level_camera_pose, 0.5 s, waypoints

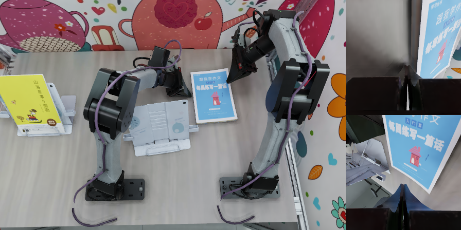R 201 694 397, -58 81 -11, 81 59 6, 0. L 58 798 387, 72 68 14, 69 -73 1, 0. Camera 810, -1 94 35, 100 1 0
R550674349442581489581559506000 L515699347572568514569427501000

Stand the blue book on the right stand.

R562687350439579495579561507000 L515700346571569513570428501000
